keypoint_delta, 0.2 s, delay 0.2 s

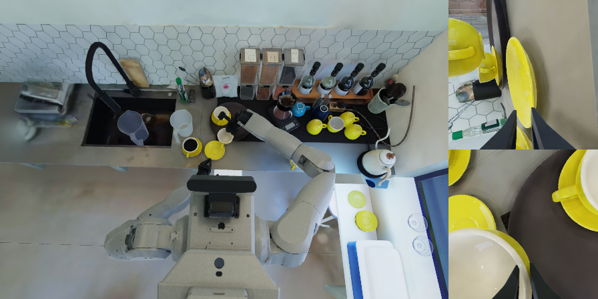R 2 1290 559, -42 90 5, 46 16 88, 9. L -108 1362 391, 38 33 86, -14 94 -30, 14. Camera 1393, -1 95 32, 100 1 0

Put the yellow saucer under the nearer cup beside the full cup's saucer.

R449517455503501508494499492 L486417485492566452508552480
